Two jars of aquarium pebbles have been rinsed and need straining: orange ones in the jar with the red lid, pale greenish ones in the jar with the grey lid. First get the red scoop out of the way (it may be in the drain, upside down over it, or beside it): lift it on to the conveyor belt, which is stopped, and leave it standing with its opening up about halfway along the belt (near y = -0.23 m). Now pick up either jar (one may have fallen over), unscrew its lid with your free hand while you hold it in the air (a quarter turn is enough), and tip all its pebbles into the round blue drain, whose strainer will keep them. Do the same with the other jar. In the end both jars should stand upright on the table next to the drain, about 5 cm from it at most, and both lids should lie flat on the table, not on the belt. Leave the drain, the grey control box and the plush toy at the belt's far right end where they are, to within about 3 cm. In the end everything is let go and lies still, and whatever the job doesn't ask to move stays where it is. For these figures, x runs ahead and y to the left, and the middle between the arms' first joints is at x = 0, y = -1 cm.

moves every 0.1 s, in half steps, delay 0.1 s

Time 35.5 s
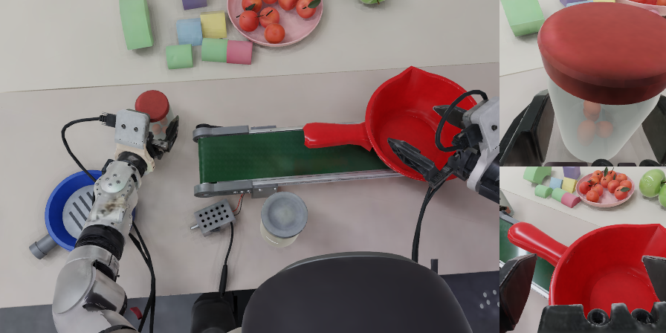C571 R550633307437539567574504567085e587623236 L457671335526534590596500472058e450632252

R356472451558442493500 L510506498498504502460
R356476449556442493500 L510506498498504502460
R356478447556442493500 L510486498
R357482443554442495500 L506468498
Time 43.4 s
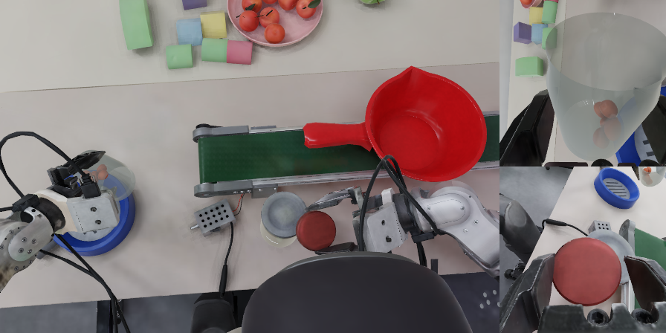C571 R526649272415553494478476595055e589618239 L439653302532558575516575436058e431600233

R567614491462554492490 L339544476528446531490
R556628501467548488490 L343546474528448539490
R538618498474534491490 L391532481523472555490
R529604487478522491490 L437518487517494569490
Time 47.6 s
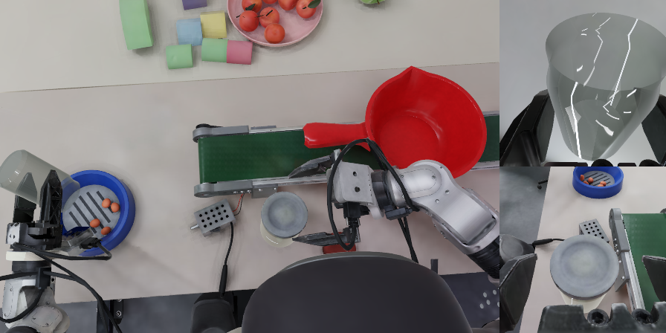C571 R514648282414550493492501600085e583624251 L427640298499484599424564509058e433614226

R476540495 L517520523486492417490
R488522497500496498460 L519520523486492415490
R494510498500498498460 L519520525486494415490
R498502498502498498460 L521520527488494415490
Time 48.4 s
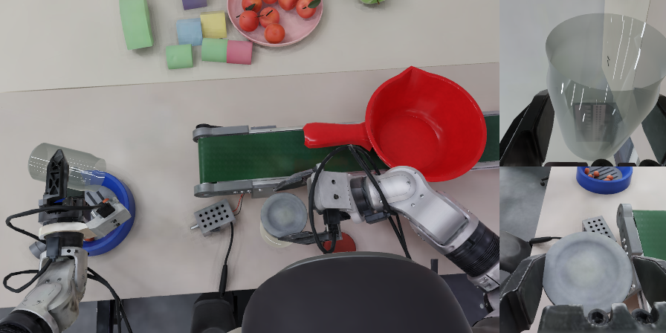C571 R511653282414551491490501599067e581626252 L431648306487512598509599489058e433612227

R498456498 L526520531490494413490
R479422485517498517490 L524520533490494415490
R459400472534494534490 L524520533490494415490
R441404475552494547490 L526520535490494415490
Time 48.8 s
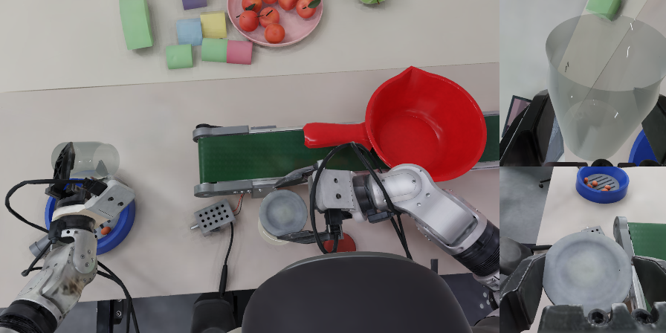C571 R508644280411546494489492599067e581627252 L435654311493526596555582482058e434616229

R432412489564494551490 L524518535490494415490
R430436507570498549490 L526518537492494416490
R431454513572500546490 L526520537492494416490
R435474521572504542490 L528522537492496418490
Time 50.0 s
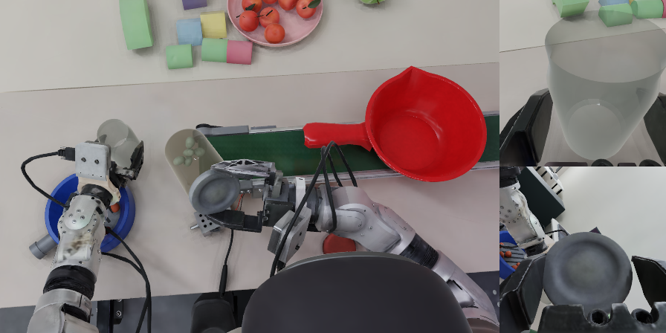C571 R487631286401495512512423563067e566639250 L441672322517536592598502482080e444632239

R496492494 L510498504502502496505
R496492494 L512494505
R498494496 L514492507
R498496498 L512490507
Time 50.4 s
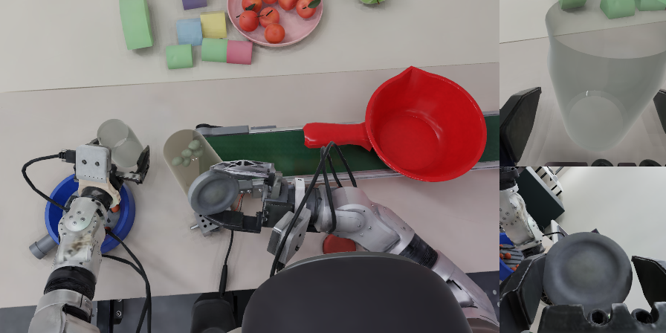C571 R486630285401493511512423562067e566639250 L442673322517536592598501481084e444632239

L506494504
L504496502
L499484488
L495474472
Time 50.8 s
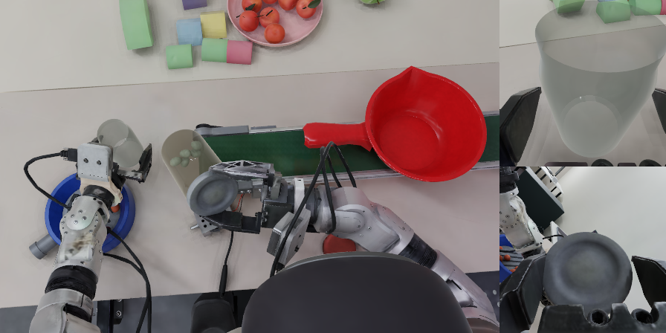C571 R486630285401493511512423562067e566639251 L443672321519535592598501480084e443631237

L495456448502500500500
L493440438506502500500
L513426435525510511500
L531420439545518520500e497486430
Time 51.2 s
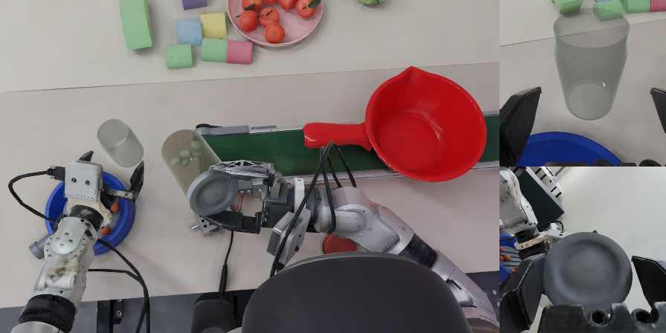C571 R486630285401493511512423563067e566639251 L441665309519533592598504478084e439627227

L553420443558526533500e513506439
L561422447564528539500
L577428450564530543500
L583436448562528543500
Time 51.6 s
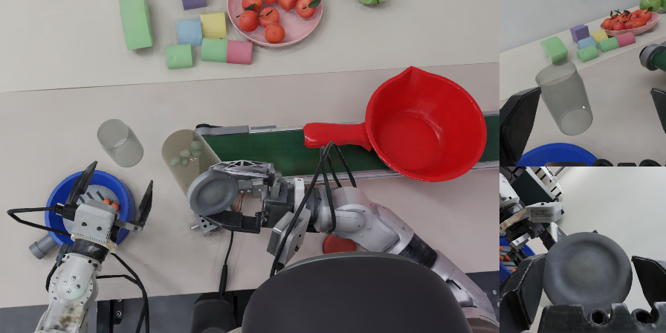C571 R486630285401493511512423563067e566639251 L452651300530503595590533470084e441627218

L587446446558528545500
L589452446556526545500
L581458450554526545500
L572460452552524545500
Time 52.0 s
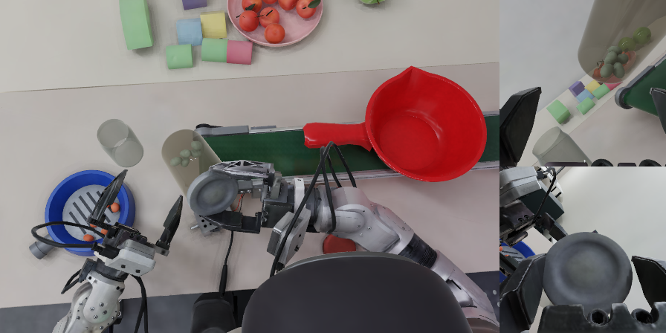C571 R486630285401493511512423563067e566639251 L468640292547480586573564476084e445631214

L550474462538518536500
L533482472527514525500
L515494485511506513500
L506498490504502504500
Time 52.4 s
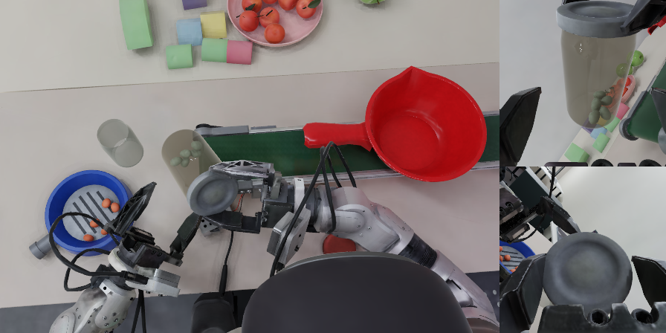C571 R486630285401493511512423563067e566639251 L475636287559474576557580483084e447633213

L500502496
L500504496
L498504496
L498504496
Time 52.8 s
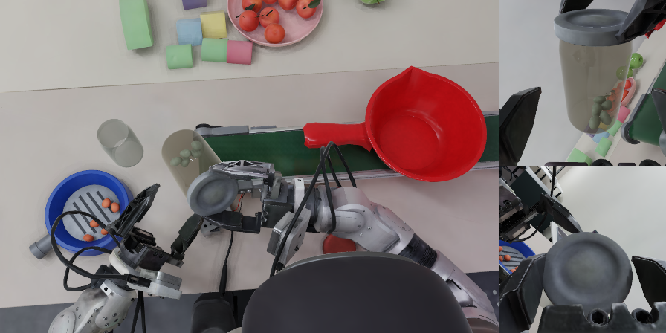C571 R486630285401493511512423563067e566639251 L476635286559473576557581484084e447633213

L498502498
hold
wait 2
L507498514
L515494529
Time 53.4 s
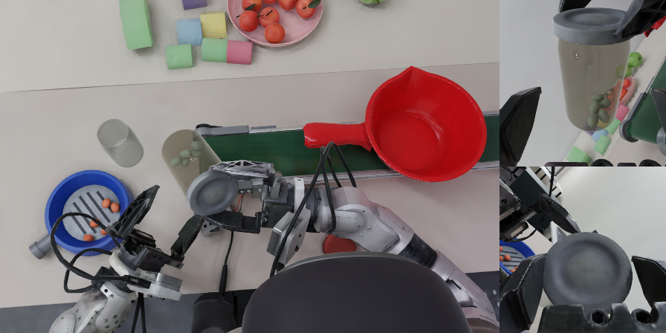C571 R486630285401493511512423563067e566639251 L476636287559474577557580484084e447633214

L527490553
L533488570
L529492563
L524498547
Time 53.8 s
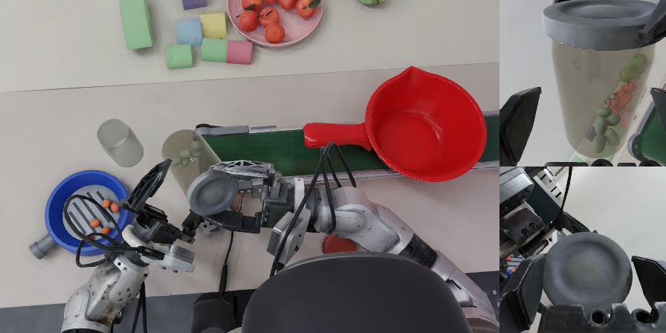C571 R486630285401493511512423563067e566639251 L481633297559473576557580485084e448636220

L513502525498500500460
L505502512498500500460
L500502504498500500460
L500500504500500500460
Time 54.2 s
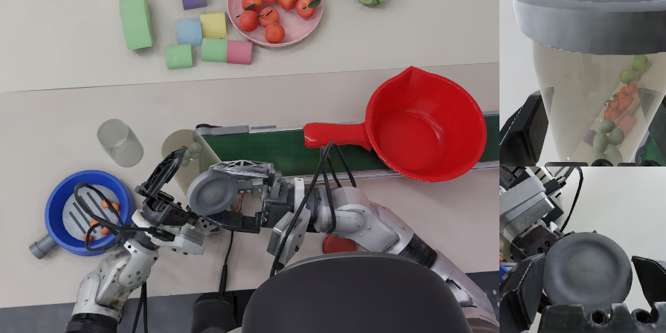C571 R486630285401493511513423563067e566639251 L482633300559474576557580483064e449637223

L500500504500500500460
L498500504500500500460
R500500498504494492490 L500500502494504510490
R500500498509490486490 L500502502489510517490
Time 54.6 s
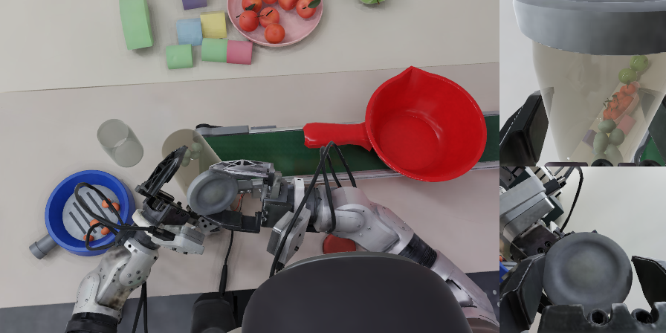C571 R486630285401493511512423563067e566638252 L482633300560475576557581482064e447635224

R500502494517480473490 L502504500478522535490
R502506494524474463490 L504510498468532546490
R502508492530468453490 L504512496461538554490
R502506494530468453490 L504508496459538554490
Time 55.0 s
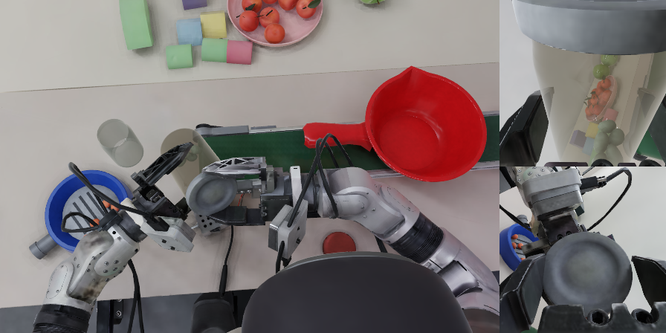C571 R486630285401514496486415550067e566633260 L484635300576505565528588461064e439627227

R502506494528468455490 L502510496461536554490
R504506494526468457490 L500510494461534552490
R504506494520476467490 L498508496470526539490
R504506498511484477490 L498502496479518525490
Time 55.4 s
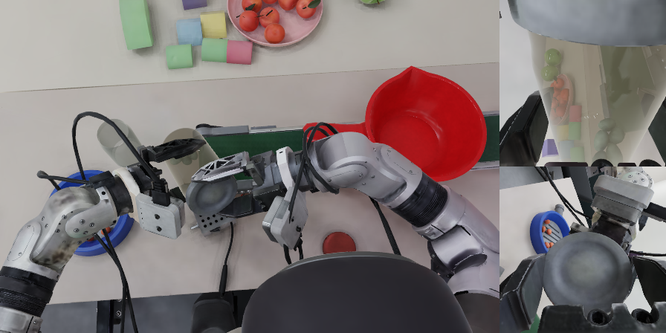C571 R486630285410541483456415529067e565625269 L485637299579544542487579440064e434616235

R506500494505492488490 L494502506489508511490
R508494490 L487500515
R511490489 L485502519
R512490493 L487502517
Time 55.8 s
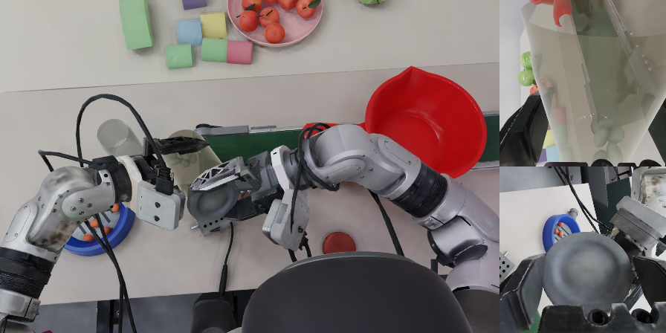C571 R487630282414546479450417524067e565623271 L484639300579551536482574435064e434614239

R510490500 L491498514
R506494506 L494496510
R504496510 L494494506
R503498512 L496492506
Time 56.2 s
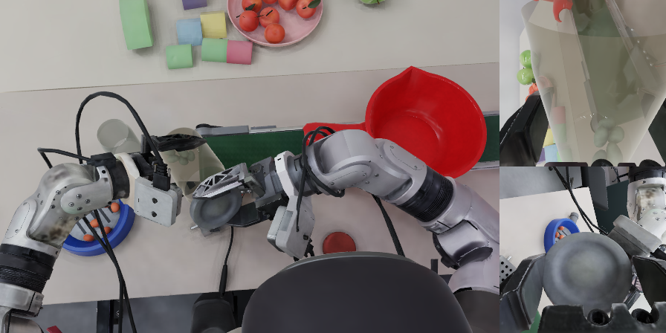C571 R488629280414546479450417524067e566623271 L484640301579550536482574435064e434615240

R503498512 L496492508
R503498512 L496494508
R502500508 L496494506
R502500506 L498496504
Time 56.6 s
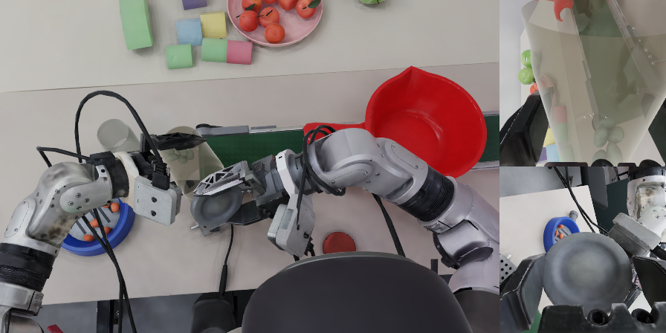C571 R488628281413546480450417525067e566623271 L483639301578550536482575436064e434615240

L498496502
hold
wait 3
R522504505498504502490 L476502495500496500490
R544508510494508502490 L455502488500494500490
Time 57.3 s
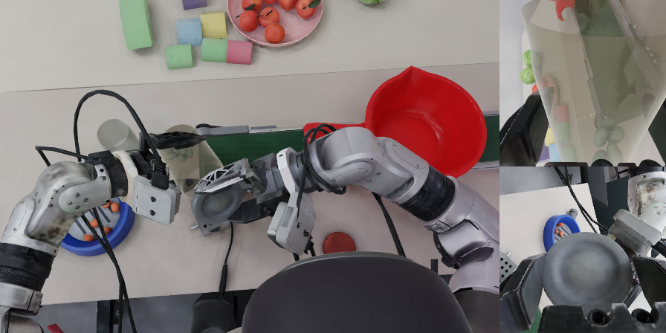C571 R490629282413546481450417526067e569623268 L482639301578550537481575437064e434614238

R572524508480528507490 L411514482506472500490
R588536500467542512490 L381520482512452499490
R600546499459556514490 L359530485518438503490
R598542501459560518490 L352524495524432505490
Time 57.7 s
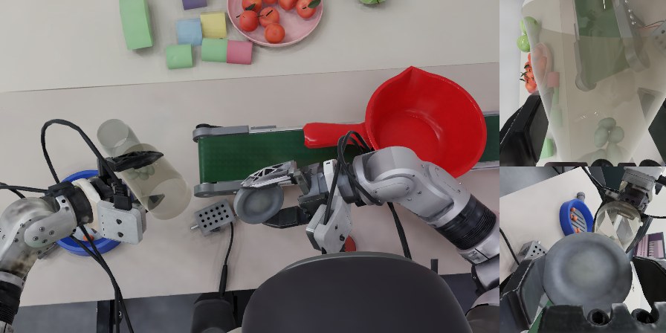C571 R507639283409542495463425554067e580624254 L462645297566550556498576435064e432611228

R600544503459562518490 L346528496526428507490
R600544503459562518490 L342532498526426507490
R604546507459564516490 L338540494524426509490
R606550509457566516490 L336546488520426509490
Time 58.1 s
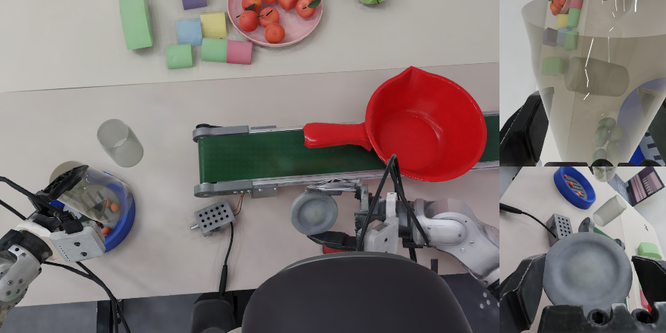C571 R526650282410537522497444583067e588621235 L435650296532540586521585453064e434615220

R608554509457566516490 L339554482517430513490
R610558507455566514490 L343554480517434517490
R614562506453566514490 L399544483508464538490
R614564504451568516490 L455532486497492558490
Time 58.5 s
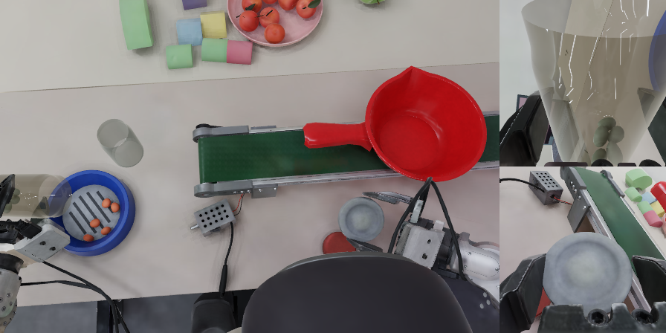C571 R545660282421540546536470588067e589618224 L409656296493527596526593476064e437622221

R604566501455562514490 L496518496493510566490
R596568497457556512490 L512508505497516564490
R576564494466544508490 L518506503499516558490
R563562489470536507490 L518504503499516554490
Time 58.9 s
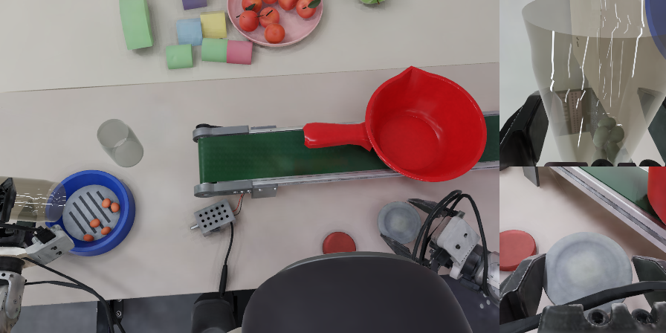C571 R562671283437547561567493574067e588620221 L410658296489524596489596475064e437622221

R535560488480520503490 L516502501500512544490
R517560487488510501490 L516502499498510536490e507506488
R505544484492502500519 L514500497498508532490
R503526482494498498519 L514496499501508530490
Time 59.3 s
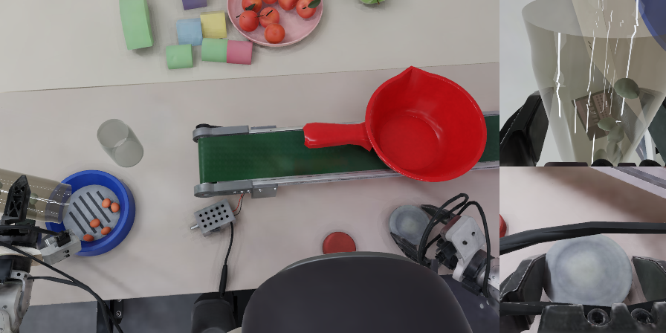C571 R566679283442550565574499567070e586624222 L413657297491520597466591478064e437623220

R501512484494498498515 L512492499505506530490
R497508486 L516492495507504528490
R499488482 L516490493507504530490
R505468478 L516488495507504530490
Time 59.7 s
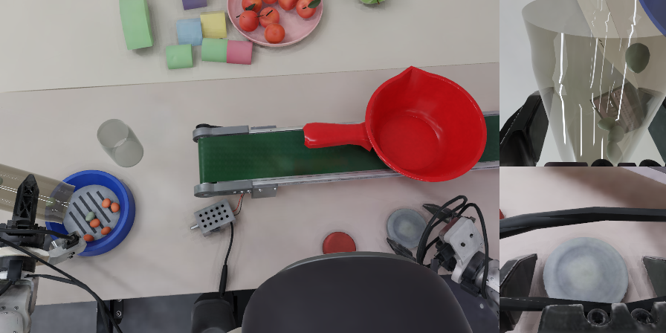C571 R566679282442551563574500568085e586621221 L415655297490515598450585482064e438624218

R513426481 L518484495509506530490
R515396485 L520484493510506533490
R508402490 L522480493512508535490
R502420502506500506500 L526478493512510537490
